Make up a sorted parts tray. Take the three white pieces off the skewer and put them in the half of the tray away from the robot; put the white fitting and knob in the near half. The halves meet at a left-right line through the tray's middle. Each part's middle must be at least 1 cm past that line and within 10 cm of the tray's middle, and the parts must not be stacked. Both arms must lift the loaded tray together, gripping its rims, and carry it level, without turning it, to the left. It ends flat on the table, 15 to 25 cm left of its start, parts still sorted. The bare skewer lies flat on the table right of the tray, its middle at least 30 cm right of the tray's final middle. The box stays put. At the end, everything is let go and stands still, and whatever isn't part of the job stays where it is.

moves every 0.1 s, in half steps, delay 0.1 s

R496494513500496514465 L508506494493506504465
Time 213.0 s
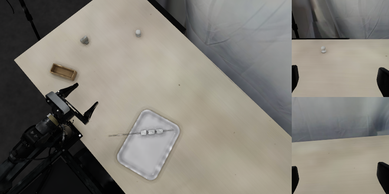C577 R548695189568520571571507430100 L446702300567514573573507432100

R492488526500492528465 L515512490487510510465
R486480540501490540479 L522518486480514514479
R484474546501488545500 L525516483478516514500
R484476551499490547500 L528516480478518514500
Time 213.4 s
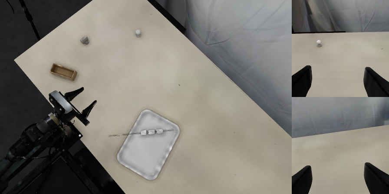C577 R547694193561531573572518433066 L448704298569523569569507428065

R484478557496490547500 L528518477476518516500
R485484564495492548500 L527518476476518516500
R484486568494494550500 L525518477478518517500
R484490571492496548500 L524518476476518519500
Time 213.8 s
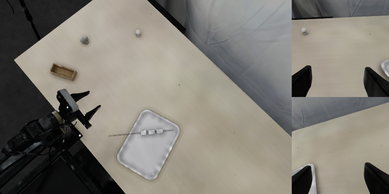C577 R545691204542549576568539437066 L452708294573539557560503420065

R487492571489498545500 L524518476478516520500
R484498574488496544500 L524520476478518520500
R480502578488496544500 L525520474479518519500
R474508581488496544500 L525520471481518520500
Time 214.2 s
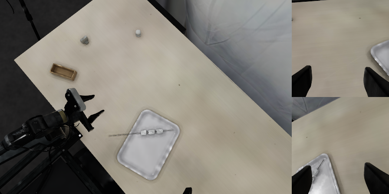C577 R543691215527563573557550435066 L455712291571554545553501415065

R472512581485498544500 L524520470481518520500
R470520580484498543500 L522520469481518523500
R467524580484500540500 L521520467482518524500
R464528577484500537500 L518520464482518524500
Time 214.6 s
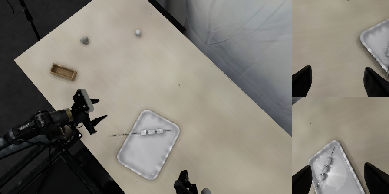C577 R539695229509574566545556430066 L458715286568566532544498410065

R463532573481500537500 L516520466485516524500
R461534568481500534500 L514520466486516526500
R459538566479502533500 L514518466486514526500
R456542563479502530500 L512520467488514527500
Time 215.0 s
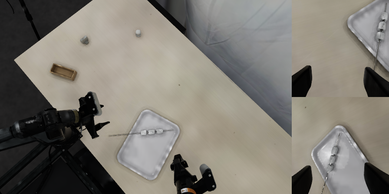C577 R534702240495582557533555424066 L461718280560577520535497407065

R454544562479502530500 L511520466488514527500
R453546557479502527500 L508522466491514527500
R453548554479504527500 L507522465491514527500
R451550550478504526500 L505522463492514528500
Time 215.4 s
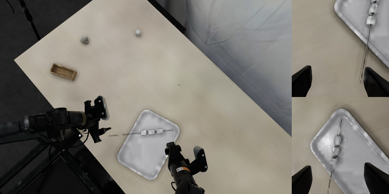C577 R527711250483587547524550417066 L462722275549586511528496404065

R450552549478504526500 L504522465493514530500
R447554543478502523500 L501522465493514530500
R445556539478502523500 L501524465495514531500
R462538525485502516500 L500516475496508521500
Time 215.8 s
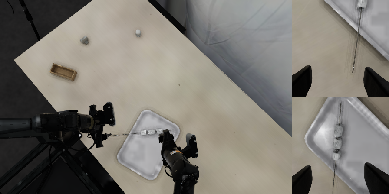C577 R519721257473589536517541410066 L462726269536593504520496402065

R465534519486502514500 L500514477497508520500
R468532519486502512500 L498512479499508518500
R468532519486502512500 L498512479499508518500
R475524512489502509500 L498510484499504516500
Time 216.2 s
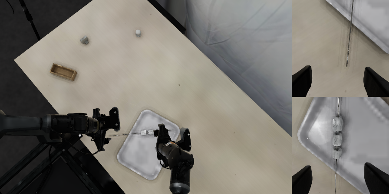C577 R514727260468590530513536407066 L462728266526597501515497401065

R478518509492502509500 L498508487499504513500
R479516510492500509500 L498508487500504511500
R480516512492500509500 L498506487500504511500
R482516507493500507500 L498506490500504511500
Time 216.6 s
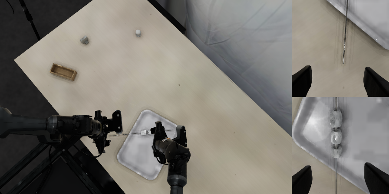C577 R511731262465590526511532406066 L462730264520598500513497401065

R483514506493500507500 L497504492500502508500
R483512506494500506500 L497506492500502508500
R485510507494500506500 L498506490500502508500
R485510507494500506500 L500504492500502508500
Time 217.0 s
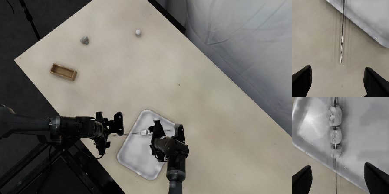C577 R510733263463590524510529405066 L462730263517598500512498401065

R487506504496500504500 L500502494500502506500
R492502503
R493500502
R494498500
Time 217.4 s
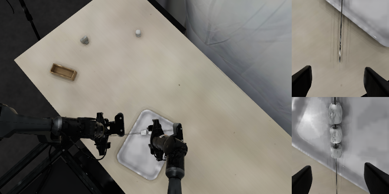C577 R509734263462590523510528405066 L462730262516599500511498401065

R494498500
R494500500
hold
hold
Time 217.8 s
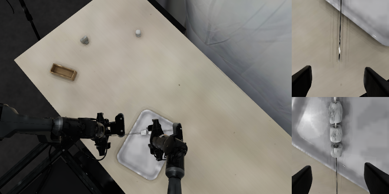C577 R508734263461590522510528405066 L462731262515599500511498401065

hold
hold
hold
R493520507500502500472 L503524500500500500467
R485540513500502500472 L507546501500502500467
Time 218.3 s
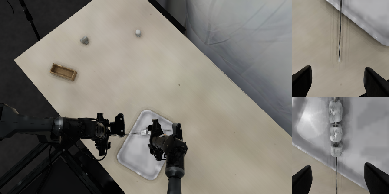C577 R508735263461589522510527404053 L462731262514599500511498401051

R482552519500502500484 L510562501500502500481
R482552519 L511562503
R486544517 L510552504
R493528516 L507534504
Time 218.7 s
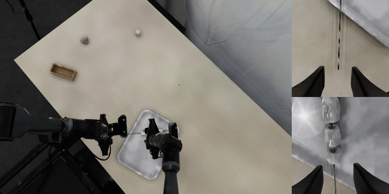C577 R504743265460590520508525404038 L463740262513599500511498401033

R496522513 L506528503
R496520513 L503526503
R496520513 L503526503
R496518513 L501524504
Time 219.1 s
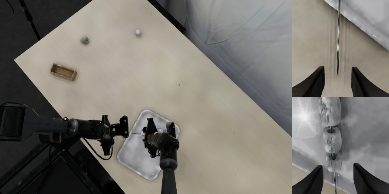C577 R502747265460590520508525404038 L464744262513599500510498401033

R497516511 L501522504
R499514513 L501522504
R499514513 L501522504
R499512510 L501518504
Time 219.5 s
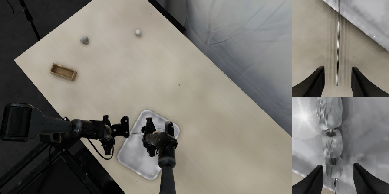C577 R501750266460590520508525404038 L464747262513599500510498401033

R502506507 L500512503
R504502507 L497506503
R503500506 L497504503
R506500506 L497504503
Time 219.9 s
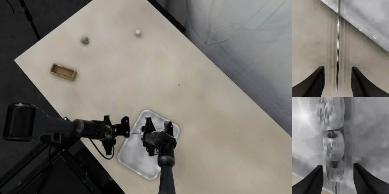C577 R501751267460589520508525404038 L465748262513599500510498401033

R506500506 L497504503
R504500504 L497504503
hold
hold
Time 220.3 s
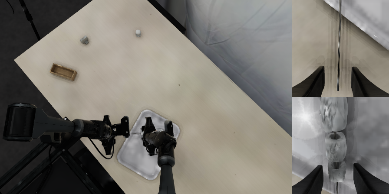C577 R501751267461590521509527404038 L464749262514599500510498401033

hold
hold
R501502499500502500476 L500500500500500500467
R500502500500502500476 L500500500500500500467
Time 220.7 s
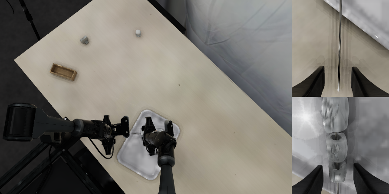C577 R501751268461590522509527404026 L464749262514599500510498401018

R500500500500502500488 L500500500500500500483
R500500497500500500493
R500500497500500500493
R500502497500500500493
R500496497500500500504 L494494500
R500490497 L490490499
R500492497500502500490 L483490503500502500499
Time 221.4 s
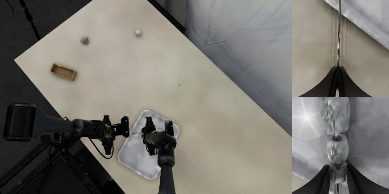C577 R502751268461589522508528404021 L464749262514599500510498401001

R501492499500506500490 L482492507500506500499
R504494499499514501504 L482494519501514501499
R508494500499520501500 L482494527501518501499
R510494501500528500500 L484494540500526500499
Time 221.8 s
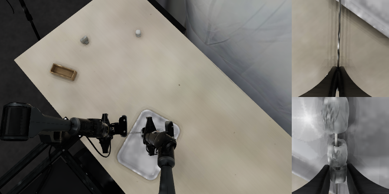C577 R502750268462589524505527404021 L462748264515599500504499400001

R513496501500534500500 L487494548499530501499
R514496503500538500500 L491492555499534501499
R514498503500540500500 L494492558500538500499
R514496503500538500500 L501492559500536500499
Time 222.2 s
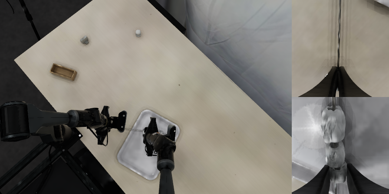C577 R504750268468589531484527405021 L459748274514599497484500401001

R514496503501536501500 L505494561500536500499
R513496501500532500500 L508494555499532501499
R513496501500528500500 L506494548499530501499
R507494501501520499500 L502494535499522501499
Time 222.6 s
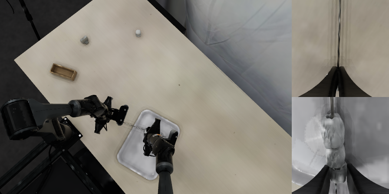C577 R506750268474589537465527410021 L459748284513599496465500406001

R506494500501514499500 L496494527497514500499
R503494500501506499500 L475494523497508500499
R501494501 L454494525
R496494501 L440492525
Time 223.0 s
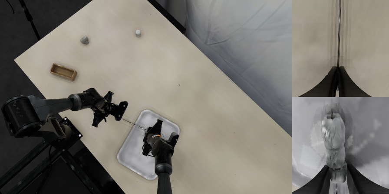C577 R507750267477589538459527413021 L456748290513599495458501409001

R493494502 L432492524
R490494504 L432492521497498503499
R489494506 L434492522
R490492507 L434492522
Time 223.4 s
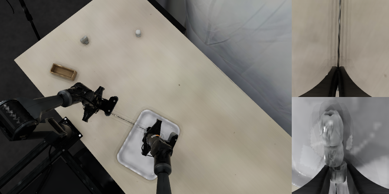C577 R506751267477589538459526413021 L444747295512599494458500409001

R492492509 L438492524
R493492507 L455492515
R496494507 L465492510
R496494507 L468492508
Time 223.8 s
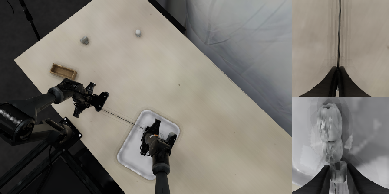C577 R505750267477590538459527413021 L436747299511599495459500409001

R499494507 L470492505
R499494507 L475494503
R499494507 L479494499
R499496504 L487496496
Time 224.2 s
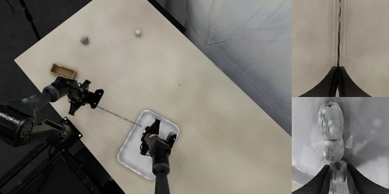C577 R505750268477589539459527413021 L431746301512599495460500408001

R499500501 L491492494
R499504499 L491488494
R499508499 L489484495
R499510499 L489482497
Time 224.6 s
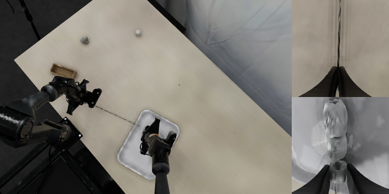C577 R505750269477589539460528413021 L430745301512599494460499408001

R499508499 L493486499
R500506500 L497488500
R500504500 L501490501
L501490501
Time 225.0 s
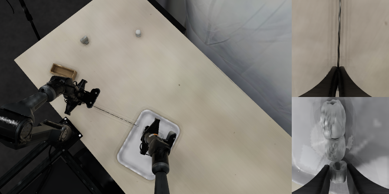C577 R504750268477589538460527413021 L428745301512599494460499408001

L501490501
L501492501
L503494500
L501496499
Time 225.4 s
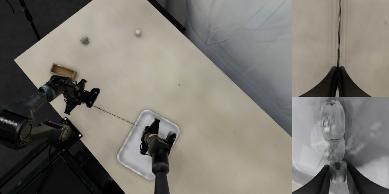C577 R505751268477590538460527412021 L429744301512599493460499408001

hold
hold
hold
hold
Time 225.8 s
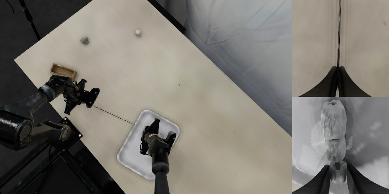C577 R505750269477589539460528413021 L429744301512599493460499408001

R500502497500500500519
R501502499500500500519
R501502499500500500512
hold
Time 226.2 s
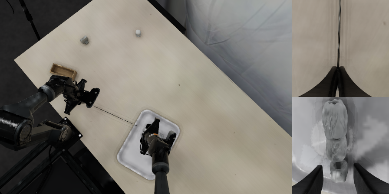C577 R504750269477589539460528413039 L429744301512599493460499408001

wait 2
R505478489
R510456479
R519436469499500499500 L503474500
R525426463 L506448500
